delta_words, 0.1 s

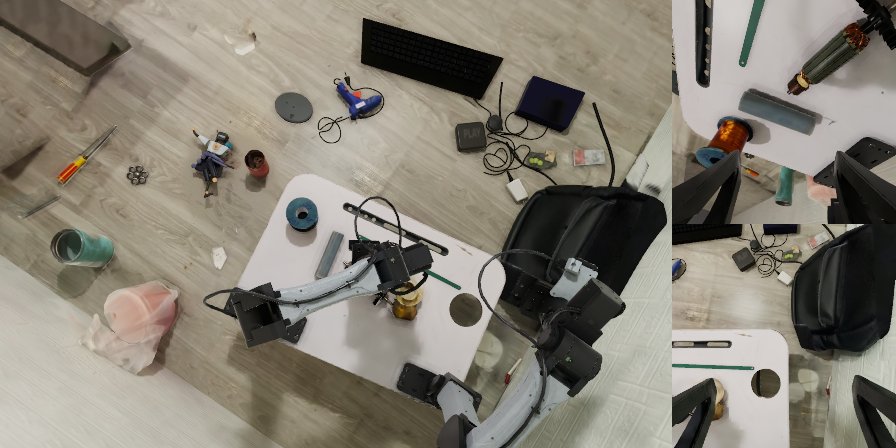R 404 1029 11, 19 88 44, 91 1 -41, 97. L 46 1191 66, -23 96 13, -3 13 -99, 69. Camera 1595, 0 99 13, 100 0 0

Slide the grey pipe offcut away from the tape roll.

R open 1 L left 25 down 13 away 9 tipaway 1 ccw 24 tipright 5 close 5
